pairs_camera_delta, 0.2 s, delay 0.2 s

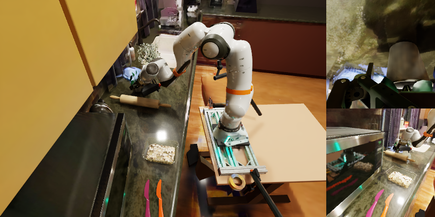R -185 -159 1259, -37 18 91, -80 43 -41, 88. Camera 841, 0 -69 -73

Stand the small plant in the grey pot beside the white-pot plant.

position x=-1 y=+2 z=-1 rotation rx=+0.1 ry=+0.0 rz=+0.0
